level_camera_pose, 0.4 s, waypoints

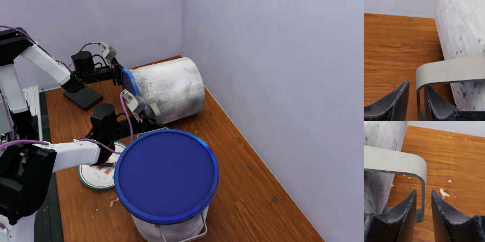R -76 648 550, 87 8 49, 50 -10 -86, 16. L -209 664 839, 93 4 37, 37 -10 -92, 15. Camera 786, 0 75 66, 100 0 0
R481662387587508549550490414016 L448666460593504537537490408015

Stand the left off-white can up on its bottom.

R482660388587507549549491413015 L447667459592506539539490408015
